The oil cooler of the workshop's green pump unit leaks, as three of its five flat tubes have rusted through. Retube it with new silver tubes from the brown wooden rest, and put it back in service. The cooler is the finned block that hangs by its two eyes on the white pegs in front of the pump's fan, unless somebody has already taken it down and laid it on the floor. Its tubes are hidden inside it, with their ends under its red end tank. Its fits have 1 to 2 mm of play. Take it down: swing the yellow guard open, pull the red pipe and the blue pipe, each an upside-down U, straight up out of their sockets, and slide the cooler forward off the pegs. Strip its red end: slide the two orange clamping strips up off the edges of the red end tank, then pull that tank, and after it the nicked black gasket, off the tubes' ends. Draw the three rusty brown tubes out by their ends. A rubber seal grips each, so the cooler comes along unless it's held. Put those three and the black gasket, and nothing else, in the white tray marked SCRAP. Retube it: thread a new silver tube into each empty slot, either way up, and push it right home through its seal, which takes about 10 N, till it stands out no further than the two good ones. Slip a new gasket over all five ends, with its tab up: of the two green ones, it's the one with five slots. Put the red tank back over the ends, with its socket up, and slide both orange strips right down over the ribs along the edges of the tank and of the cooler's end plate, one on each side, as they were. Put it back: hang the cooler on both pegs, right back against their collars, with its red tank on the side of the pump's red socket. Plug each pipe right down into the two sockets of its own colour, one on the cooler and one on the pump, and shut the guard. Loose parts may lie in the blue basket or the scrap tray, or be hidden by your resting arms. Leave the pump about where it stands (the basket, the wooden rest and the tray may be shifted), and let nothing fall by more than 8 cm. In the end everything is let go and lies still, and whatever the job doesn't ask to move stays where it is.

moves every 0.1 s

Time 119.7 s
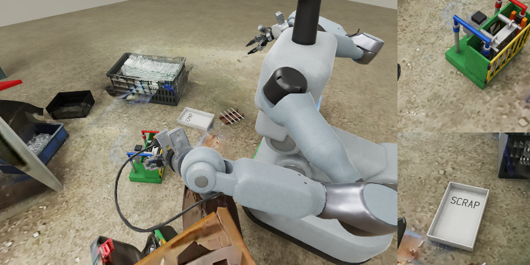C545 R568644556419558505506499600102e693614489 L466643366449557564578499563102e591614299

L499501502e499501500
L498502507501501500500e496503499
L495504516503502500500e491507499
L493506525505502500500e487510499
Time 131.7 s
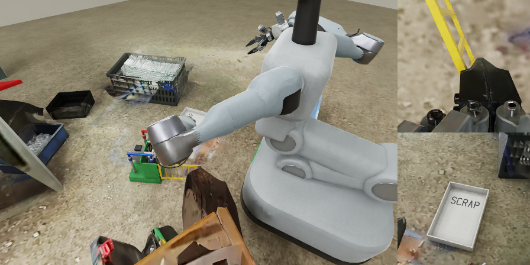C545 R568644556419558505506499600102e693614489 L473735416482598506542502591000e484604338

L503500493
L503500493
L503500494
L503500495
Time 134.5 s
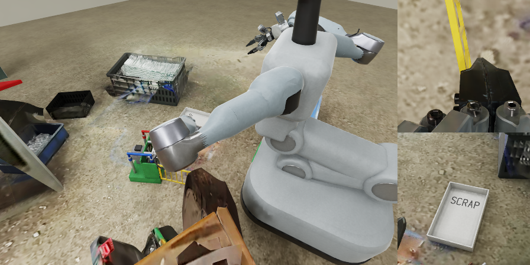C545 R568644556419558505506499600102e693614489 L474730410484599505542502591000e487601332

L499484506
L500489504
L495491504501499501532
L490492505501498502532
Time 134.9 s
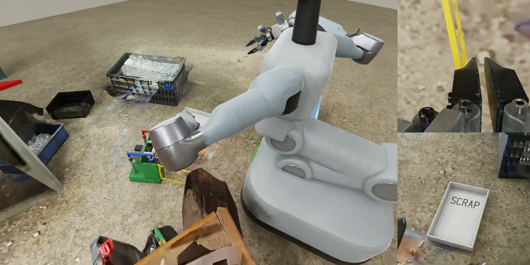C545 R568644556419558505506499600102e693614489 L474726411483598505541502591006e487599331

L487491506501497503526
L486491506501497503509
L486491506501497503500
L485491506501497504500
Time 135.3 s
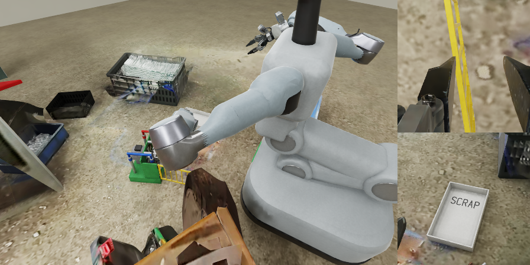C545 R568644556419558505506499600102e693614489 L468722413479598505537503593033e487598331

L487492506501498503500
L487494506501498503500
L485494505501497503500
L484495505501496503500
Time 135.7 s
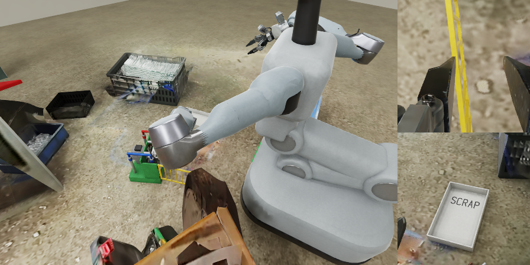C545 R568644556419558505506499600102e693614489 L464720415475597506534503594033e487598332

L483494505501496503500
L483495505501497504500
L483495505501497504500
L484495505501497503500
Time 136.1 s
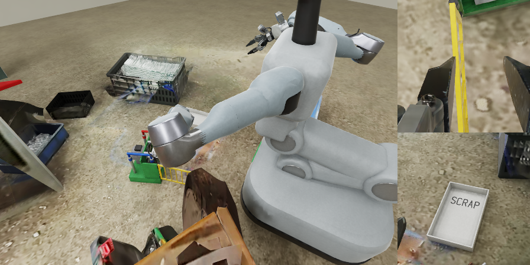C545 R568644556419558505506499600102e693614489 L458718416471596506530504595033e486598333

L487495504501497502500
L487495504501497503500
L485495505501497504500
L484495505501497504500
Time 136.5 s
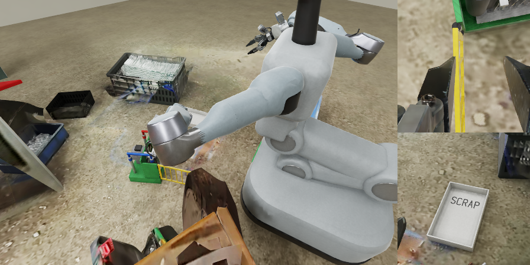C545 R568644556419558505506499600102e693614489 L454717417467594505526504596033e485598334

L484495505501497503500
L484495505501497503500
L483494505501497503500
L484494505501497503500
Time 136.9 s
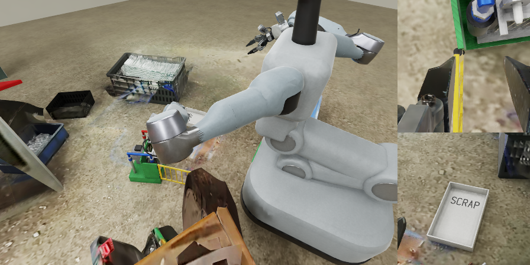C545 R568644556419558505506499600102e693614489 L447715419463593505522503598033e484598336

L486495504501497503500
L487496504501497503500
L486495504501497503500
L485495505501497503500
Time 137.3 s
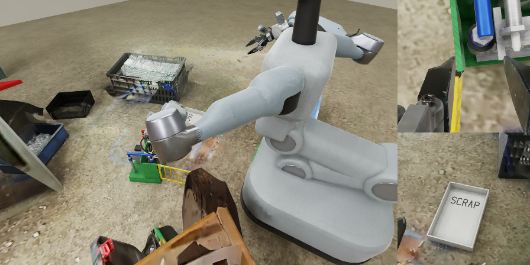C545 R568644556419558505506499600102e693614489 L443714420460591505518503598033e484598337

L484495504501497503500
L484495504501497503500
L485495504501497503500
L487495504501497503500
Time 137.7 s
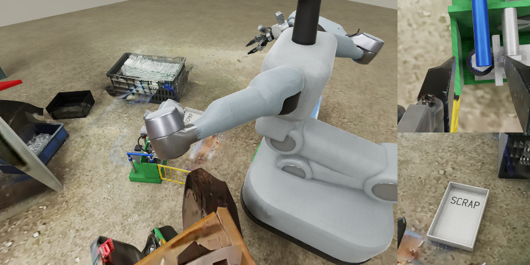C545 R568644556419558505506499600102e693614489 L437712421456590504514503599033e483598339

L488496504501497503500
L491497503
L492500502
L492502502500499501500
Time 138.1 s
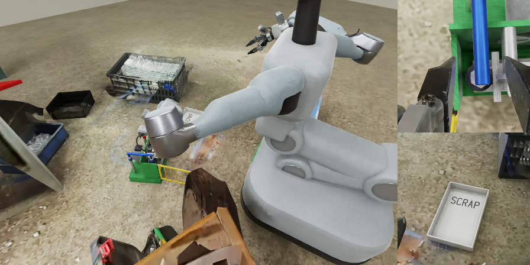C545 R568644556419558505506499600102e693614489 L433711422453588503512502599033e482599340

L492503503
L493503503501499501500
L493503502
L494503502500499501500
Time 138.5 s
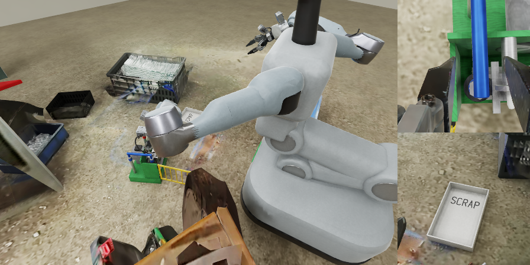C545 R568644556419558505506499600102e693614489 L431712422452588503511502599033e482599342

L494502502
L495501502500499501500
L495501501
L495502502
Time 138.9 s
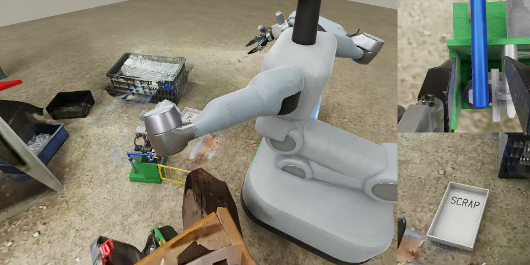C545 R568644556419558505506499600102e693614489 L429713423452588502510502600033e481600343

L494502502501499501500
L495502503
L495502502
L495501502
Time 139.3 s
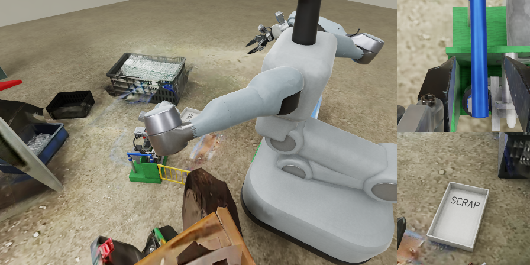C545 R568644556419558505506499600102e693614489 L427714423451587503509502600033e481601344

L495501502500499501500
L496502503
L496502502
L497500501
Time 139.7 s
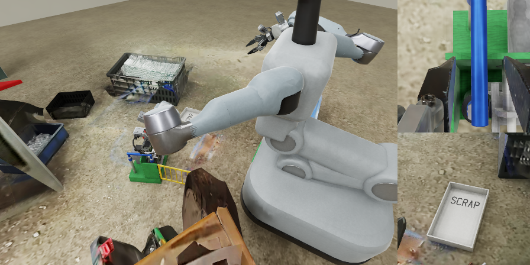C545 R568644556419558505506499600102e693614489 L426715423450587502508502600033e480601345

L499500502
L500500502
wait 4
L496504501
L493510501
L492513500500499501500
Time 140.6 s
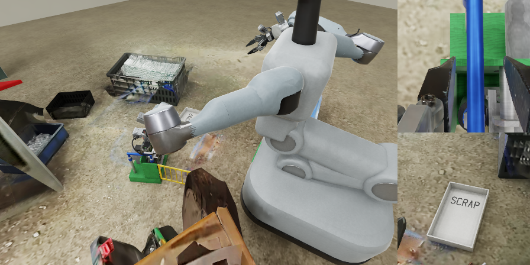C545 R568644556419558505506499600102e693614489 L424717424450587503508501600033e480602346

L492513499
L493513499
L493512498
L494512498
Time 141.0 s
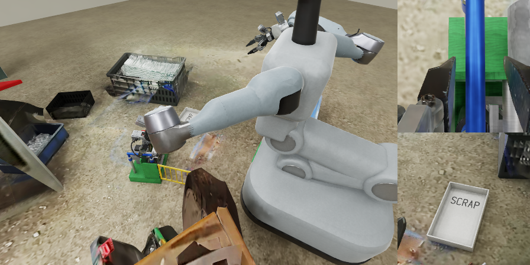C545 R568644556419558505506499600102e693614489 L422721425449586503507501600033e479604349

L496508498
L498504498500500500468
L499501499500501500468
L500501498500500500479
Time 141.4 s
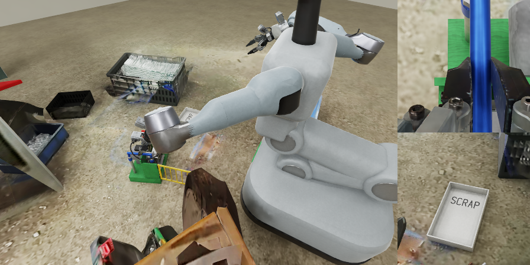C545 R568644556419558505506499600102e693614489 L421723425449586503508501600013e479605349

L500501498500500500488
L500501498500500500488
L501501498499500499488
L501495498
L500489498
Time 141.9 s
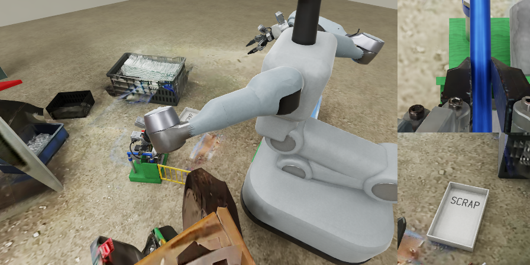C545 R568644556419558505506499600102e693614489 L421722424450586503508502600013e479605349

L500488499
L500487499
L501486500
L500483501
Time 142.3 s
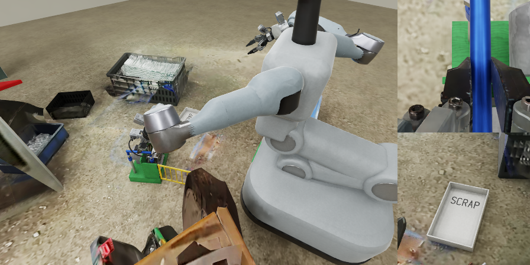C545 R568644556419558505506499600102e693614489 L421718424450587502508502600013e480603348

L500483501
L500487500
L500494500
hold
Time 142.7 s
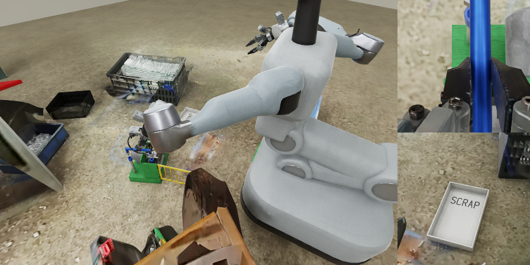C545 R568644556419558505506499600102e693614489 L421714424450586502508502600013e480601346

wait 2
L496499495
L493499490500501500490
L489499488
L489500487500501501490
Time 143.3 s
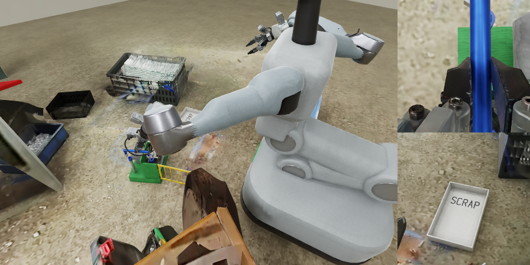C545 R568644556419558505506499600102e693614489 L418713421450587503509501600013e481600344

L489500487
L490501486500501500490
L491500489
L491503490
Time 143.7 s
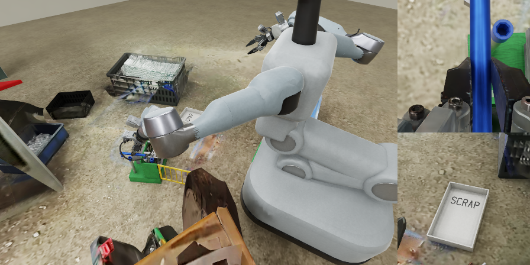C545 R568644556419558505506499600102e693614489 L415714417450587504511501599013e482600341

L492507491
L492511489500501500490
L493512488
L492512487
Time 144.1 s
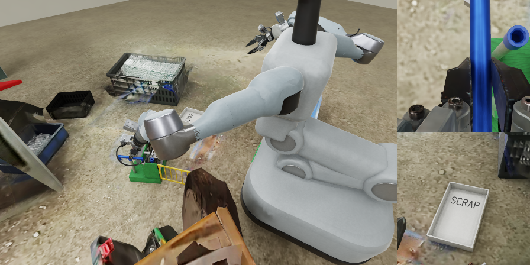C545 R568644556419558505506499600102e693614489 L413717414450586505512501599013e482600340

L492511489499501500490
L492512488
L494509491
L495510491
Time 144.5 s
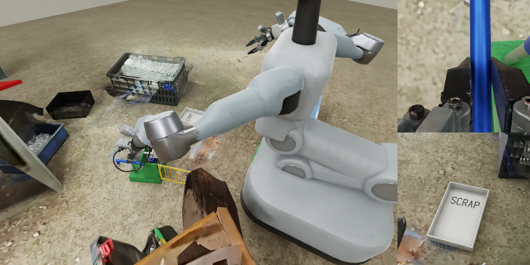C545 R568644556419558505506499600102e693614489 L410721410450586505513501599013e483602340

L494511492
L494513490500501500490
L494513491
L494513490
